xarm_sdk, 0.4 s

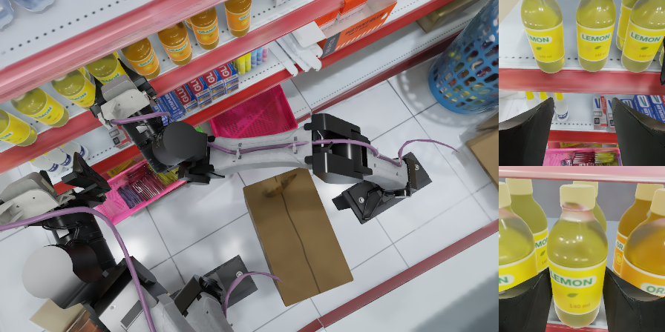R 440 184 747, 94 6 34, 6 -100 2, 46. L 326 329 741, 100 0 2, 0 -100 1, 58. Camera 78 109 1229, 18 -11 -98, -50 -87 0
right.set_servo_cartesian([439.9, 184.4, 746.7, 4.0, -70.0, 179.6])
right.set_gripper_position(445)
left.set_servo_cartesian([325.6, 328.6, 741.5, 23.7, -89.0, 156.3])
left.set_gripper_position(564)

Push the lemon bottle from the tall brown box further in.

right.set_servo_cartesian([439.9, 183.3, 744.4, 4.6, -70.6, 178.5])
right.set_gripper_position(593)
left.set_servo_cartesian([325.6, 328.6, 741.6, 22.9, -89.1, 157.1])
left.set_gripper_position(570)
